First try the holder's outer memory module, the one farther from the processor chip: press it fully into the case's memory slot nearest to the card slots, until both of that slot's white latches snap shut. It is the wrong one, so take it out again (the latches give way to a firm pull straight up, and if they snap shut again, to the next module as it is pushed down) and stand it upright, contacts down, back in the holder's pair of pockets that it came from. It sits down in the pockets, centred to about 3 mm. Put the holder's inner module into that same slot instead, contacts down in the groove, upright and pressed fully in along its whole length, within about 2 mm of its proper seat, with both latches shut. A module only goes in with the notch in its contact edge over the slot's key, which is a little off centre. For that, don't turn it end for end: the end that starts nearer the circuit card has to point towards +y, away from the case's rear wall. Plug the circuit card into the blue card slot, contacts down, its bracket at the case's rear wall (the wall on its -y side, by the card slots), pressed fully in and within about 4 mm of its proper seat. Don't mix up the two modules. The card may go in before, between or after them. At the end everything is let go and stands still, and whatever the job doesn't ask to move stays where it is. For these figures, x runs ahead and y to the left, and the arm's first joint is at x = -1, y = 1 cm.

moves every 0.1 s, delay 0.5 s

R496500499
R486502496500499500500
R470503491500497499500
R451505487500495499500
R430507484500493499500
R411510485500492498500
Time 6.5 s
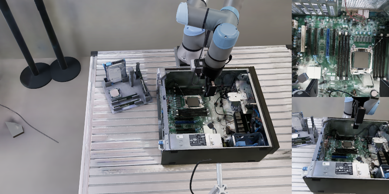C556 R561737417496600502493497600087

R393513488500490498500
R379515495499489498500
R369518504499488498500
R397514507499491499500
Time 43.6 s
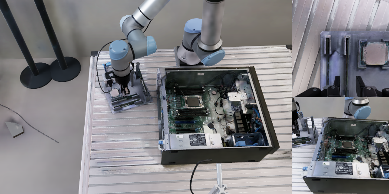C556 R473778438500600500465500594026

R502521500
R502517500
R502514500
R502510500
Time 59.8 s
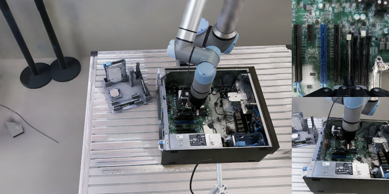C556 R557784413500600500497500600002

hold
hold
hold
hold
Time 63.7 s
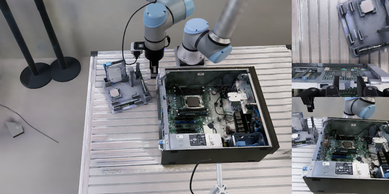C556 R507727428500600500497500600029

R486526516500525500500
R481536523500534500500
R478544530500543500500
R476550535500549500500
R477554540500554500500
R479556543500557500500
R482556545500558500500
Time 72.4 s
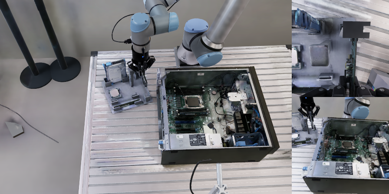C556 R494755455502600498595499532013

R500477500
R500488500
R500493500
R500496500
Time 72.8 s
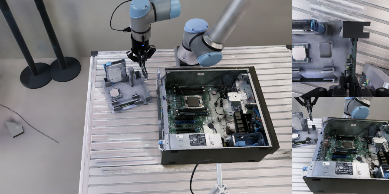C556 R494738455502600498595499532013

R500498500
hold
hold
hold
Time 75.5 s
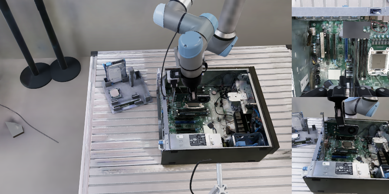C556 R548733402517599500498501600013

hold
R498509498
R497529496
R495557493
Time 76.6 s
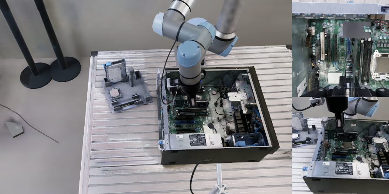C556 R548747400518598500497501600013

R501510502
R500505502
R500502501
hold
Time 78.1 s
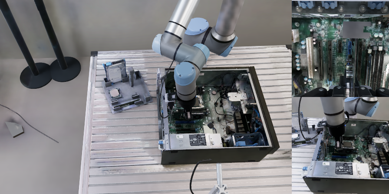C556 R548769402518598500497501600013

R494506500
R495506500
R497506500
R498506500
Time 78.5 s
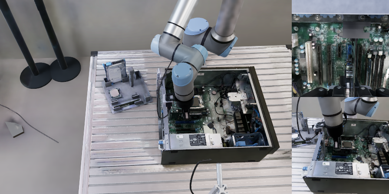C556 R546770402518598500497501600013

R499506500
R499505500
R500505500
R500504500
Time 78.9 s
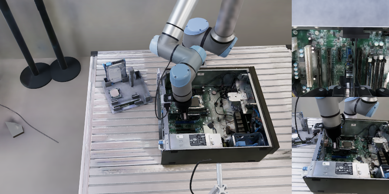C556 R544772402518598500497501600013

R500504500
R500504500
R500504500
R500504500
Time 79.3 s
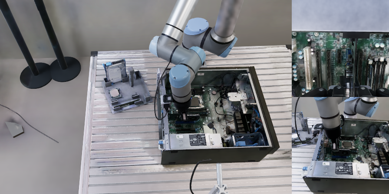C556 R544773402518598500497501600013

R500504500
R500504500
R500504500
R500504500
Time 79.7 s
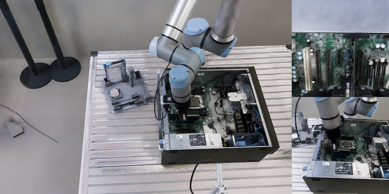C556 R544774402518598500497501600013

R500504500
R501504500
R501505501
R501505501
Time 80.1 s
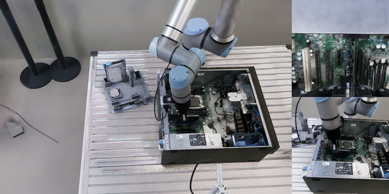C556 R544774402518598500497501600013

R501505501
R501504501
R501504500
R501503500
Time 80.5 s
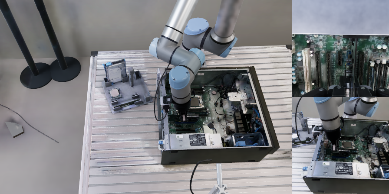C556 R544775402517598499497501600013

R501503500
R500503500
R500503500
R500503500
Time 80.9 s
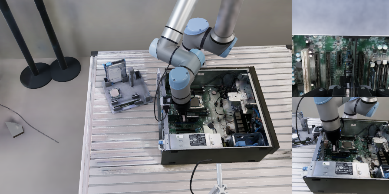C556 R544776402517598500497501600013

R501503501
R501502501
R500500500
hold
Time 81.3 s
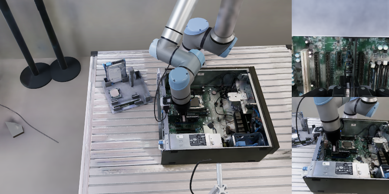C556 R544777402517598500497501600013

R500499500
hold
R500499500500500500517
R500499500500500500517
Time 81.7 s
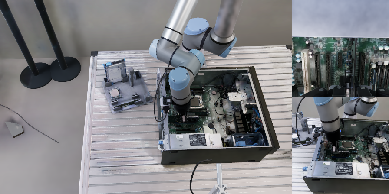C556 R544777402517598499497501600013

R500499500500500500518
R500499500500500500518
R500499500500500500517
hold
hold
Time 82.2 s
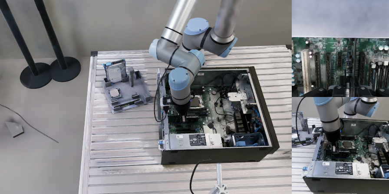C556 R544777402517598499497501600013

hold
hold
hold
hold
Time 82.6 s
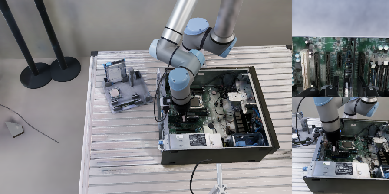C556 R544777402518598500497501600030

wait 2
R500495500
R500490500
R500478500500500502500
R501468500500500503500
R507451501500500507540
R513437501501500510540
R525429501501500512540
R534425502501500514540
R536434502501500512540
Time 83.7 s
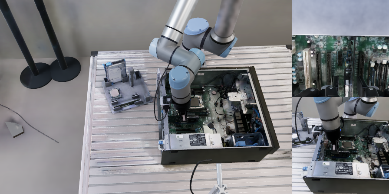C556 R543773402517599499497501600030

R534444502500500510534
R527459502500500506520
R521470502500500504517
R513481501500500502514
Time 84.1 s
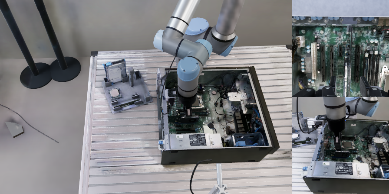C556 R547758402508600500497500600053

R508489501500500501506
R504495500
R502498500
hold
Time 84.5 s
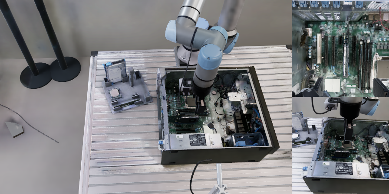C556 R555745402501600500497500600081

hold
hold
hold
hold
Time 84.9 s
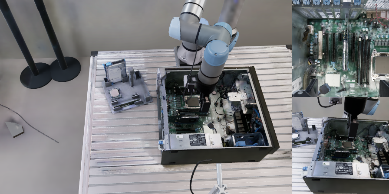C556 R557743402500600500497500600087

hold
hold
hold
hold
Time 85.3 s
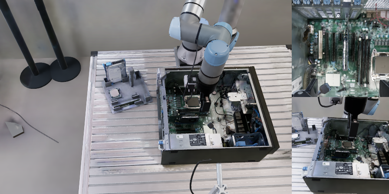C556 R557743402500600500497500600087

hold
hold
hold
hold
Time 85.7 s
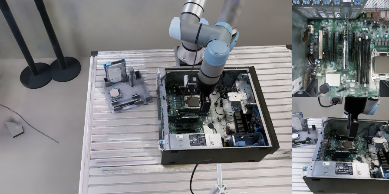C556 R557743402500600500497500600087

done
